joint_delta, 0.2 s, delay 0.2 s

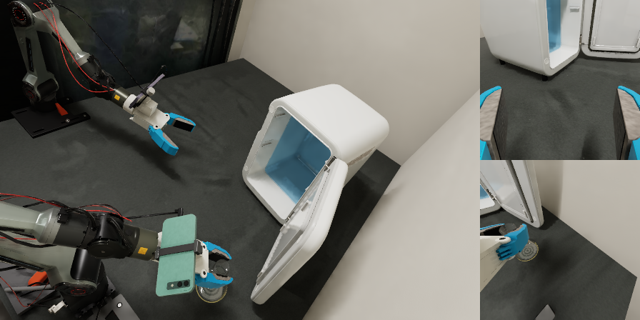R joints -39 41 -13 -5 4 144, 280 -484 123, 75 -35 -56, -43 -90 0, 40. L joints 24 92 -43 1 -30 136, 360 -44 138, 64 -72 -25, -75 -66 -1, 118. Camera 13 -653 786, 52 50 -69, 83 -50 27

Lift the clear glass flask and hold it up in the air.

R502504501498493502460 L500500500500500500499
